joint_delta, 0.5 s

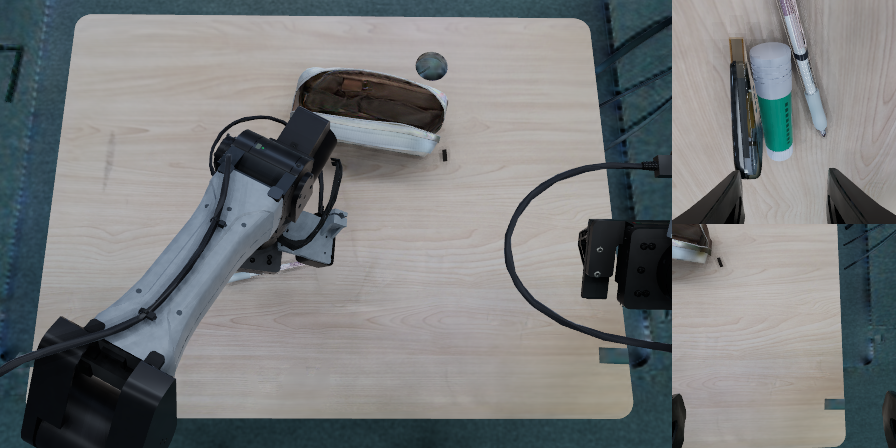R joints -14 78 99 -83 -5 -12, 279 -283 314, 47 -2 -88, -1 -100 2, 98. L joints -27 115 92 -74 -14 66, 330 105 88, 0 27 -96, -100 7 2, 43. Camera 143 2 867, 26 -1 -96, 0 -100 2

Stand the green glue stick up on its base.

L521469347634500501491
